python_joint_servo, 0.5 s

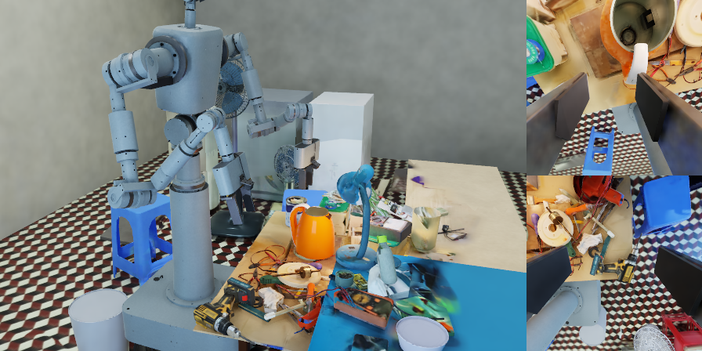R joints 114 -71 -80 -118 23 124 3, 383 -407 393, 25 2 -97, -2 -100 -3, 88. L joints -114 -95 141 -98 -12 113 -42, 427 146 296, -1 0 -100, -22 -98 0, 48. Camera 913 -1675 1017, -32 88 -34, 94 34 0
right.servo_j([1.997, -1.240, -1.397, -2.059, 0.403, 2.158, 0.052])
right.gripper.move(0.088)
left.servo_j([-1.984, -1.655, 2.462, -1.705, -0.206, 1.966, -0.738])
left.gripper.move(0.048)

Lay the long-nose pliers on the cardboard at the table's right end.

right.servo_j([2.000, -1.237, -1.393, -2.057, 0.405, 2.160, 0.049])
left.servo_j([-2.037, -1.559, 2.355, -1.832, -0.289, 2.072, -0.671])
